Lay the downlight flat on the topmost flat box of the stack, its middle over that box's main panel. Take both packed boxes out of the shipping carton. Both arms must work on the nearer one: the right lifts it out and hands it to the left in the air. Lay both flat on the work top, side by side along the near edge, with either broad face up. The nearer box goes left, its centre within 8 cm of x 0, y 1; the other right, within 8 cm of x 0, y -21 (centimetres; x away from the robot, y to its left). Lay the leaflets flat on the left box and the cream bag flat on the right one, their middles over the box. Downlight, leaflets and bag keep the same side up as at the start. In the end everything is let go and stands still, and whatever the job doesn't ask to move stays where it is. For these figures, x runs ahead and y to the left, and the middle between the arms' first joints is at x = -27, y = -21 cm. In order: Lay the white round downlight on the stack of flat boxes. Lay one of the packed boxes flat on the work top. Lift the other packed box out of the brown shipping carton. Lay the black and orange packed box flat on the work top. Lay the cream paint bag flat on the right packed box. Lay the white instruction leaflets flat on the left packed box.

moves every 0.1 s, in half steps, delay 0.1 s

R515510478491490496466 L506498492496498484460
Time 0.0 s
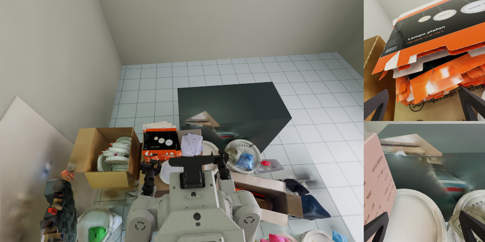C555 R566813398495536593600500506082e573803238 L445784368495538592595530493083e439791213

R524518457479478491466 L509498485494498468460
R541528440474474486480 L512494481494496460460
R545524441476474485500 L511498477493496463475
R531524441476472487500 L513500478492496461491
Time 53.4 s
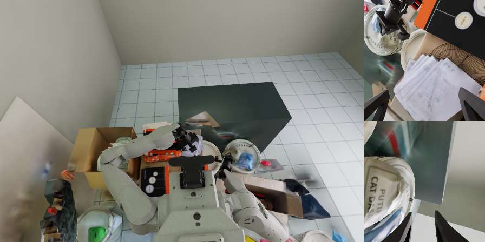C555 R595834401540534585510406533028e622794261 L518773391535593493413530462087e398743356

R509548471477540522500e322576454 L525524551516542523500
R505546472479540522500e323568466 L515528537513534517500
R502544475479538522500e331558476 L509534529510530516500
R501540477482534521500e348548486 L506534523508526515500e527464526
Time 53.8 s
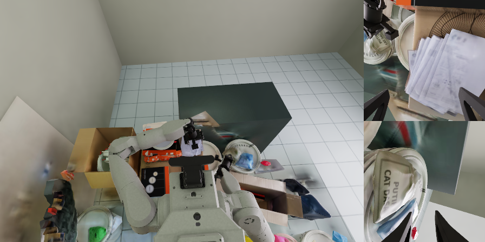C555 R597839399549544575522410538028e603802256 L521779400520598495403520489087e408736365

R498532482484528518500e366538492 L507524519507522511500e523456525
R495522487489520513500e389528494 L505500519506512507500
R491510496496510509500e413518497 L508488523507508504500
R490504500501504506500 L504504516505510505500
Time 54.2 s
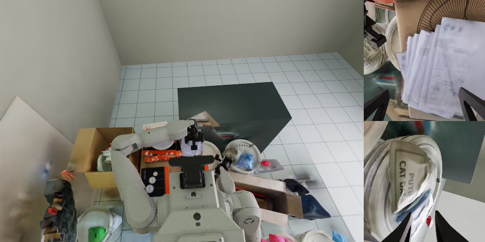C555 R597843396555553565533415541028e586807254 L522782402514599497401514500087e412732368

R494502501 L505512511503512505500e513480511
R504498501e448506497 L504516507501510506500e513480511
R504498501e433506494 L503512512503510505500
R495502497 L506500515505510505500
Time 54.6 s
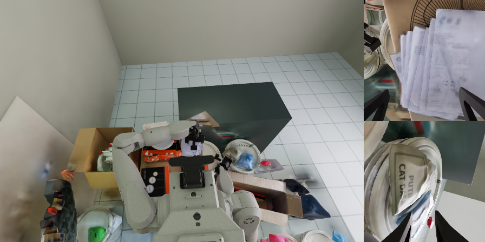C555 R599842397556552565534414539028e578808253 L522787404509600497401509509087e414730370

R485506499 L503502512505508503500
Re454502499 L503500505
R517494502e452502499
R503500497
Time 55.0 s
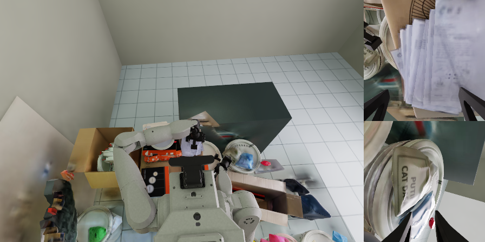C555 R599842397556552565534415539028e572809253 L522787404508600498401509511087e415729371

R482506500
hold
R510496500
R506498499
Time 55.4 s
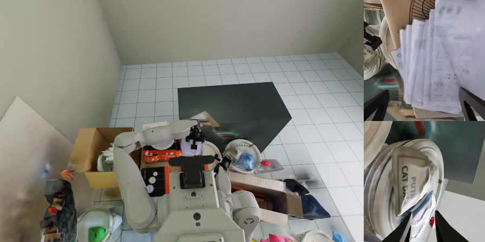C555 R597843397555552565534415540028e569809253 L522787405508600498401508511087e415729371

hold
hold
hold
hold
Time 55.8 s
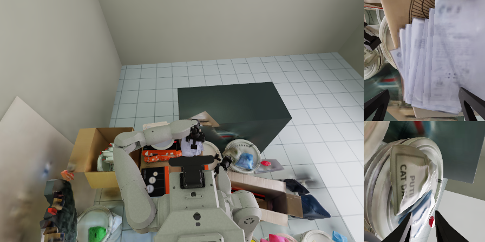C555 R597843397554552566534415540028e568809253 L522787405508600499401509512087e415730371

hold
R500524500 L498516507
R500546502 L497532511
R500564500e451502510 L495538512
R500562500498502500500e450504513 L495538505
R500546506 L498532499
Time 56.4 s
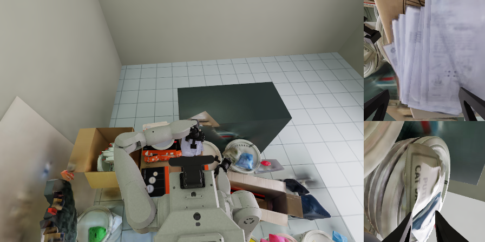C555 R599853396555553564534415540028e564809254 L522792408508600500401508512087e416731370

R501534514 L500526498
R513522519 L501522498e504528493
R515516521 L501522498e504532493
R519508520 L502528493
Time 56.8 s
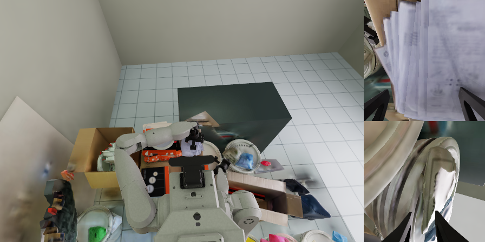C555 R598859399554554565535416541028e561810257 L522795408509600500401509512087e416734370

R517502518 L499526494
R515498517 L500522498
R514498515 L500520498
R516498515 L501514498
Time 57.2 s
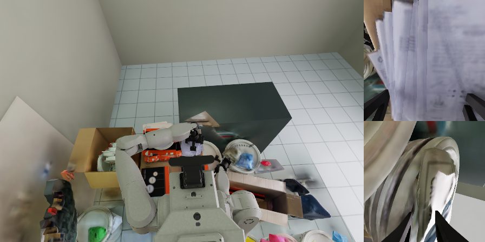C555 R600860402554553565534415541028e562811260 L522800408508600500401508512087e416738369

R516498515 L501508496e503518495
R511498512500502500471 L501504498498500500460e503516495
R506498507500502500471 L501504496498500500460
R505494505502500500482 L499504496500500500471
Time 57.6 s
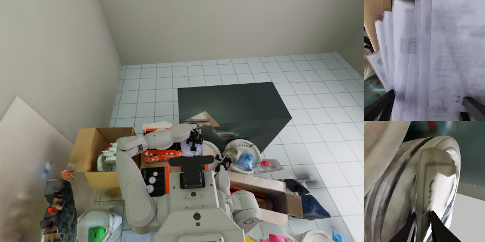C555 R601861403554554564535416541017e563811262 L522800408509600499401509512059e417740368

R505496503502500500483 L498504499500498502488
R505496503501500498484 L496502499500498502488
R504496501501500498484 L498502500500500500488
R502496501
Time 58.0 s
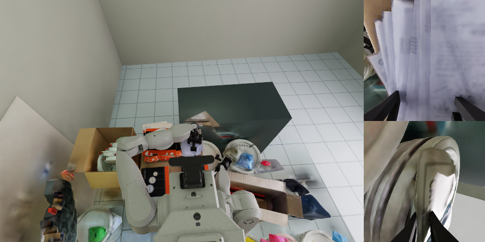C555 R601860403554554564535416541015e563811262 L522800408509600499401509512059e417740368

R502498501
R502478500512496491490 L513488501
R500456498522494482490 L526476504
R497442497529492476490 L537466507
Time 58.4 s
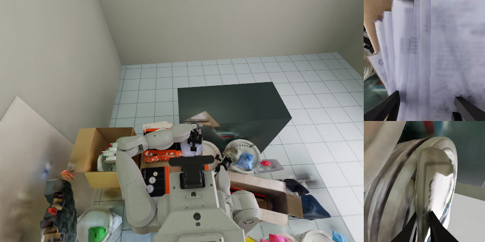C555 R602858403555547569530412536015e562811260 L522800408507600499401507512059e418740369

R493436496531492474490 L547464507
R492430500534490473490 L537448507
R491424504534490473490 L525436508
R493446504523494484490e517496485 L513450509e505462513
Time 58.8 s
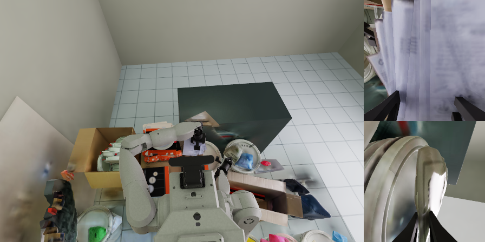C555 R602849401557524578514403520014e562809254 L529794408507600498401508512059e423737371

R495470503511498493490e517498494 L506472509e502472510
R500478506505498495490 L503486505
R498474509507500494490 L504492501
R498474507507500494490 L504492501
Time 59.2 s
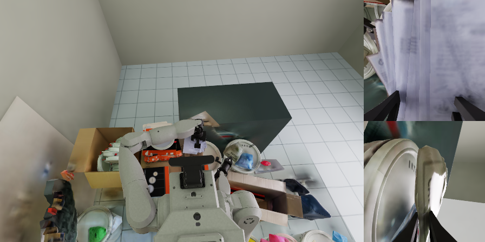C555 R601849401557523579513403518013e564809253 L528792409506600499401506512059e423734373

R498474507507500494490 L504492501
R498478507505500497490 L505492503
R499486504 L503492503
R499494502 L502494501
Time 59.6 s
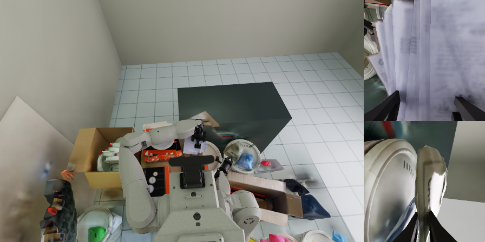C555 R602846402557520580512402516013e564809253 L529791409507600499401508512059e423734372

hold
hold
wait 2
R492464494500482500490 L497480470
R486430487500466500490 L494458442500498500490
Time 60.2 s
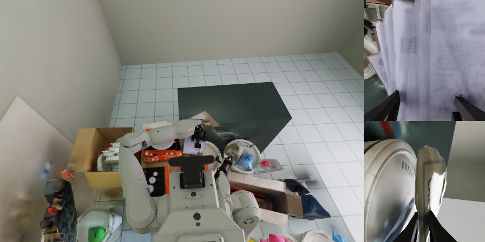C555 R601844402555521581513402517013e567808250 L529790407508600499401508511059e422733372

R489404480501458496490 L491444424
R495412472499460496490 L487442429502498501490e469448499
R495422472496460499490 L483448430e469442499
R488416476498458499490e614452451 L481446433
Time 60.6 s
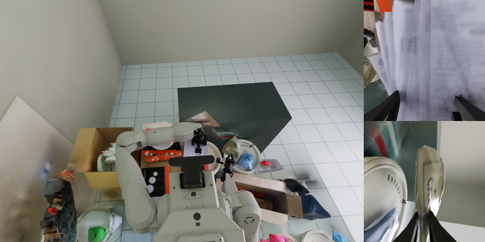C555 R597826399529520594506402519013e583802240 L527780392507600498401507510059e417728372

R488418476498462500490e606452461 L478458437502498500490
R490424478498464500490 L470474437
R496444483498474499490 L471488451e471468491
R489454482498474499490 L468492452e466466488
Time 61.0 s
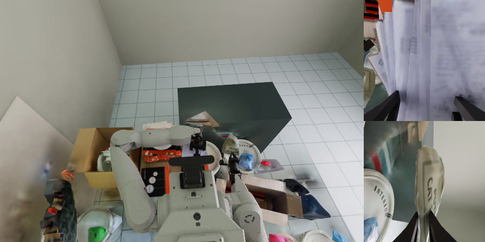C555 R595810395507519598501402519013e600794234 L523774379508600498401508510059e411721370

R482452478496470501490 L463486451
R485458479496474501490 L469488456
R486462477498474500490 L463498451498498500490
R479468472497470503490 L460498446
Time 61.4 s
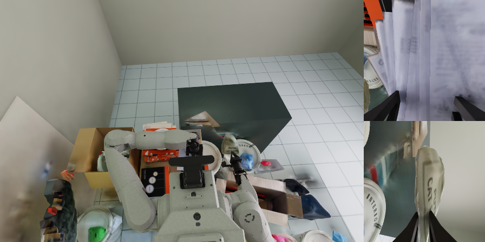C555 R591802392489520597497402520013e611787231 L518771371508600499401508509059e405718367

R479476472496474501490 L463498449
R478478470498474500490 L461498450e464486478
R474474469499470502490e521474485 L458498449500496502490e461486475
R478478470499474502490e506484484 L462496456
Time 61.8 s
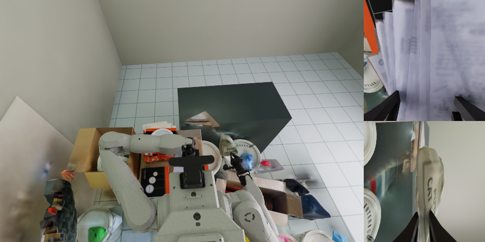C555 R586796386469521593492402519013e618781228 L511771360508600499401508508059e398717363

R476478469497474503490 L456498457
R473476466495470503490 L448502455
R479480472496476501490e508488492 L454504466
R477478473498474500490e499496494 L450508471
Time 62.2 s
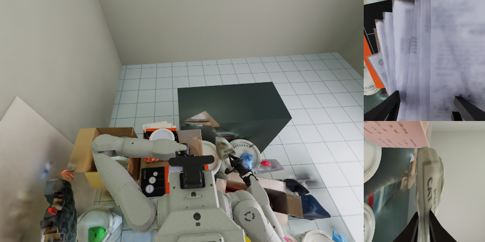C555 R581792381452523585487403518013e622777227 L502770351508600498401508508059e390716357

R473472467497472505490 L440512476
R479476472497476505490 L447510478
R479476472497476503490e502498501 L442514481
R473474467497472505490e499504502 L438516482
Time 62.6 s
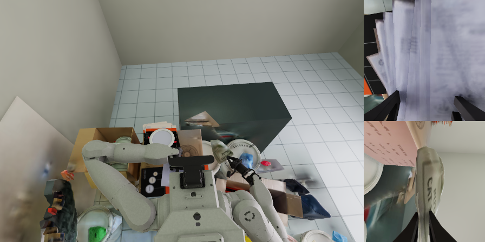C555 R575787375436524573483403517013e625775227 L492771347507600499401508508059e379717346

R475474473498476507490 L441516486e443524430
R473472474498476507490 L435516485e440526418
R471474468497470503490e536478514 L434522481
R473482467497474503490e530482511 L439520480
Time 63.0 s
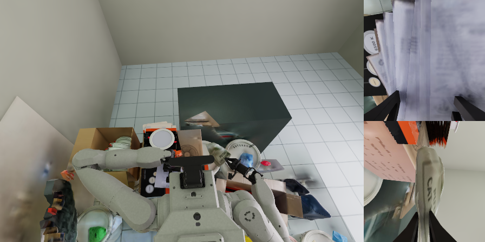C555 R569783369423524560480403513013e628773229 L480774345507600499401507507059e369719333

R469486466497474503490 L436516483
R466486461497472503490 L435516485
R469490465495474503490 L442516481e458516407
R462490462495470503490e552464526 L444520483e465518410
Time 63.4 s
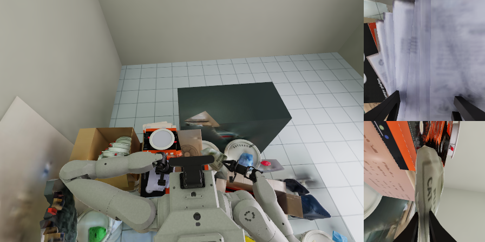C555 R564781363415526546476403511013e634770232 L470775343508600500401508507058e361719318

R452494454494466501490e561458536 L448532480
R442500440494458500490 L457540478
R444500442494460500490 L468536485
R469494466494476501490e551458541 L488522493
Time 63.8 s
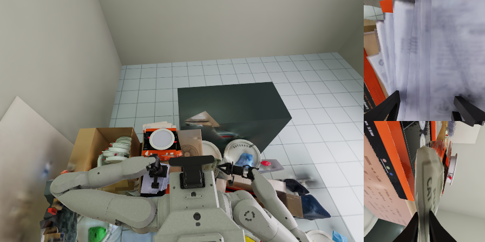C555 R554782353407529523471404506013e644763240 L462782340507600499400508507058e356721305

R476498479496482501490e553456547 L487524491
R474508480496480501490 L485530491e494518468
R481512482496486501490 L486524493e495518472
R488514493495494503490e531470534 L486530487
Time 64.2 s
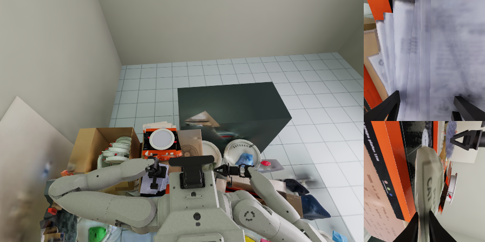C555 R548784349406531511469405502013e653757249 L461785340508600500401508507058e355723301

R494516500495498505490e536460536 L486532485
R494524500494496501490e540458544 L487526489
R499518496494496500490 L493514496
R498508500495500503490 L492514494
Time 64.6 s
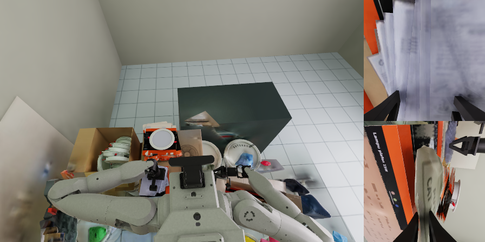C555 R547789348406533508467406501013e657753254 L459789339508600499401508507058e355724298

R497504503496502507490e520474524 L494514493
R497508503495500505490e527466533 L492516494
R500514500494498501490 L492516494
R500514500 L492518494
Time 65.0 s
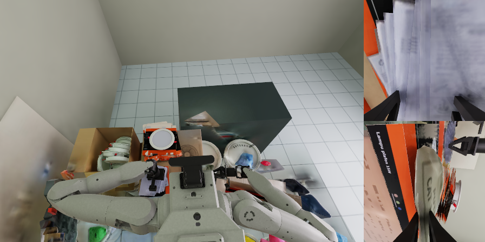C555 R546790348405532507468405500013e660749258 L458791339508600500401508507058e355725297

R499510502495502503490e514480523 L490516494e498510484
R500508502494502501538e515476521 L493512496500500500528e499510486
R504506501496500499538 L494512491498500500528
R506508500495500497530 L493510489497500503520
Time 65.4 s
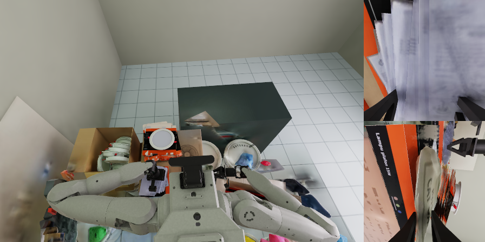C555 R545789349404528507472404500039e661747261 L457792339509600500401508507082e354726295

R508516500495502495510 L498506492
R508518500495502495500 L499506496
R510520500495502495500 L499506496
R506514500 L499504496
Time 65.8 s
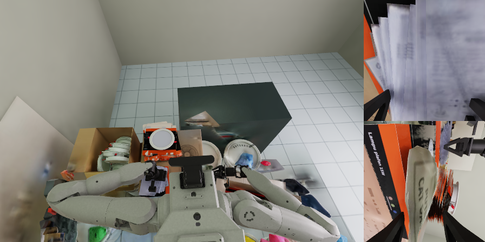C555 R545789349404529506471404501048e662746262 L457792339509600500401509507084e354726295

R504508499 L500502498
R502504501
hold
hold
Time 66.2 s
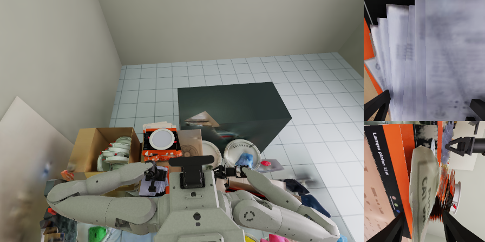C555 R546790349405529507471404502048e661746259 L457792338508600499401508507084e354725295

R527502508500510500500 L500474500
R551500516500520500500 L500448500
R561498520498528500500 L497428503
R548500513494526501500 L491428506
R533498508496520501500e463530433 L490446502
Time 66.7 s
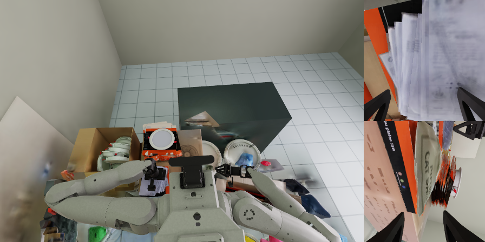C555 R557789353407531522470405508048e657748249 L457780338508600498401508507084e354722295

R523492511500516500500e461538444 L492456502
R519480518502514501500 L492462502
R515478517500512502500 L494466501
R511486512500508500500e478524479 L493472504
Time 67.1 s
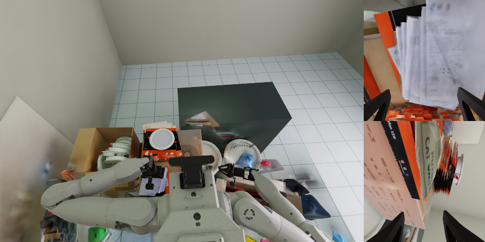C555 R560787356409530530472405510048e652752241 L456774338508600498401508507084e353719293

R508490508500508500500e471530474 L496478499
R509488510503508503500 L496482499
R506488509502506501500 L496482501
R506492507 L496482501
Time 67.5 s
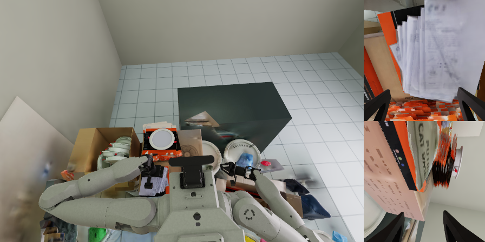C555 R562786357411530534472405511048e649755238 L455771338508600498401508507084e353718293

R506492507500504500500e483520488 L496482501
R505494505e478524485 L496486499
R501492506 L496492501
R499494502
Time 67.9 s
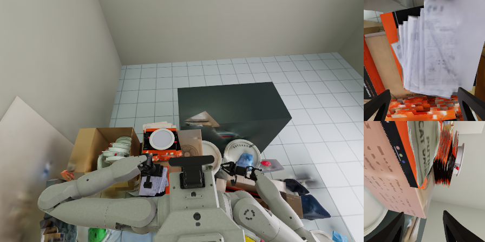C555 R563785358412530536472405513048e647757237 L455768338508600498401508507084e353717292

R498496500
hold
hold
hold
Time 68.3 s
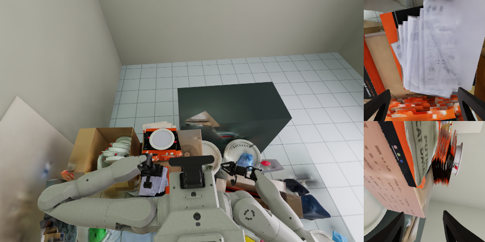C555 R563785358412530536472405512048e646758236 L455768338508600499401508507084e353717292

hold
hold
hold
hold
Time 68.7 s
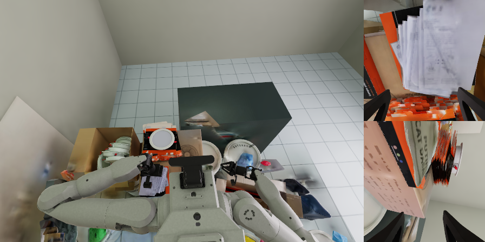C555 R563785358412530536472405512048e646758236 L455768338508600499401508507084e353717292

hold
hold
hold
hold
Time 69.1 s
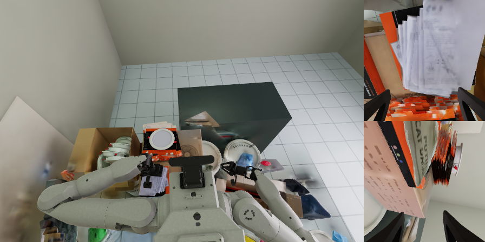C555 R563785358412530536472405512048e646758236 L455768338508600499401508507084e353717292

done
